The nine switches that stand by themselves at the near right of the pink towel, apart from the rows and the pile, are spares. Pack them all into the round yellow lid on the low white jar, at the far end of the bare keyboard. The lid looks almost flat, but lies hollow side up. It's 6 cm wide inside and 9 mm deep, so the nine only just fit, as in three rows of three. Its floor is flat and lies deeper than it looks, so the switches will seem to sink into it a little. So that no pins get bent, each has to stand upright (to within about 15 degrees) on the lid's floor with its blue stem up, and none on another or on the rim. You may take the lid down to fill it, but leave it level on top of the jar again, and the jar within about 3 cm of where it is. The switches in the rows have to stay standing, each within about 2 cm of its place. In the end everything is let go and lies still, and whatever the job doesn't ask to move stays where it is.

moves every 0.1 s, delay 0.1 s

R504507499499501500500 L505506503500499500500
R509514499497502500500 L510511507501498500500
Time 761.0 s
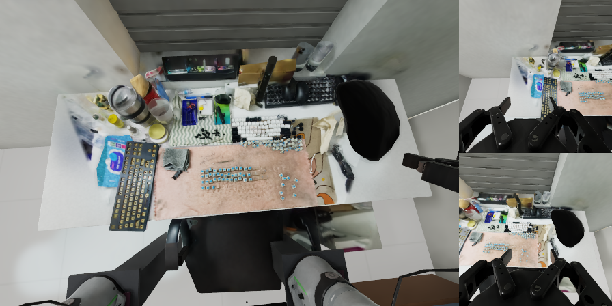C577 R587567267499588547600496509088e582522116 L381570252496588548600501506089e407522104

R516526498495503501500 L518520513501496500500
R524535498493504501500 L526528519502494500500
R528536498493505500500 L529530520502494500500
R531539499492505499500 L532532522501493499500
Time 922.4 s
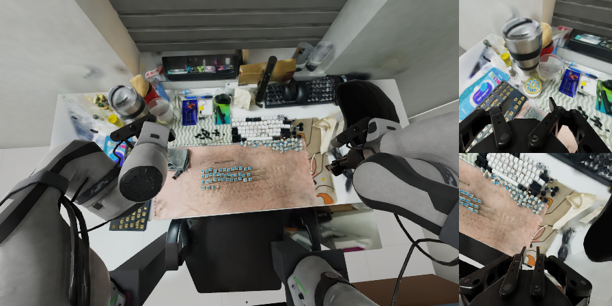C577 R597643273500600499586501552027e584495191 L438652299470581551586500551088e457521188

L500500503
L500500503
L500500503
L500501503
L500501503
L500501503
L500501503
L500501502
L500501502
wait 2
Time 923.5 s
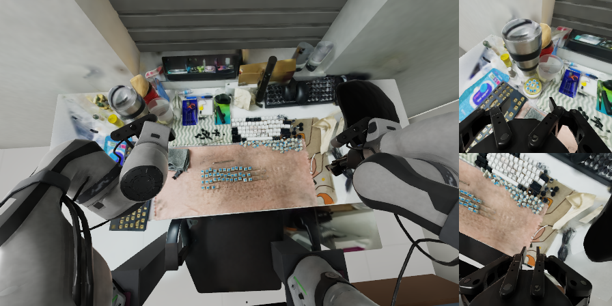C577 R597643273500600499586501552027e584495191 L438652300470580551586501550088e458522188

hold
hold
hold
hold
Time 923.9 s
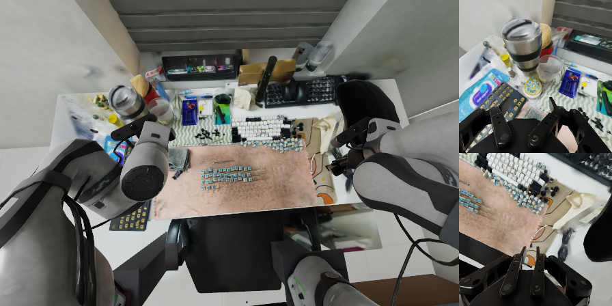C577 R597643273500600499586501552027e584495191 L438652300469580551586500551088e458522188

hold
hold
hold
hold
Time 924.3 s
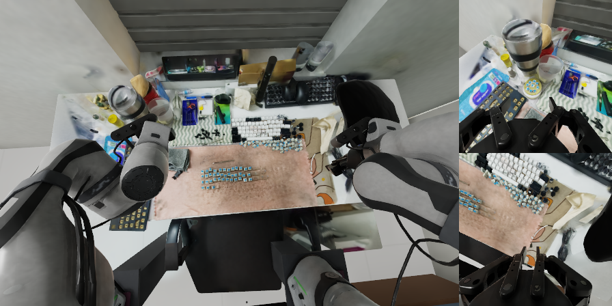C577 R597643273500600499586501552027e584495191 L438652300469580551586500551088e458522188

hold
hold
hold
hold
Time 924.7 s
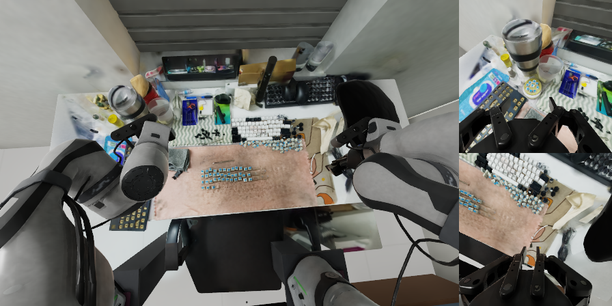C577 R597643273500600499586501552027e584495191 L438652300470580551586500551088e458522188

hold
hold
hold
hold
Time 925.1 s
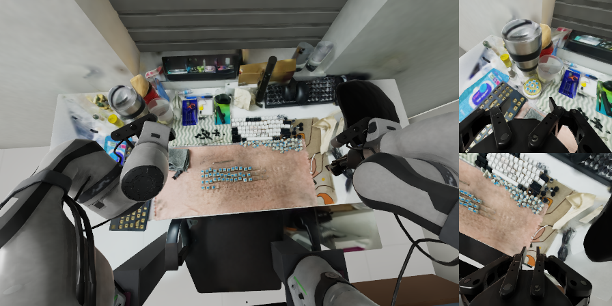C577 R597643273500600499586501552027e584495191 L438652300470580552586500551088e458522188

done
